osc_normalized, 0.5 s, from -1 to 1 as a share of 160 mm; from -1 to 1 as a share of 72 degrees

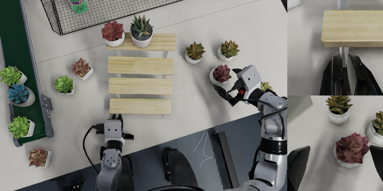R 335 -256 84, 71 45 -54, 51 -86 -4, 79. L 280 96 10, 89 -15 -43, -17 -99 -1, 8. Camera 144 29 825, 23 -3 -97, -14 -99 0

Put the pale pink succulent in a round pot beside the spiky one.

[-0.032, -0.045, -0.063, 0.001, -0.001, -0.023, -0.95, 0.000, 0.000, 0.000, 0.000, 0.000, 0.000, 1.00]
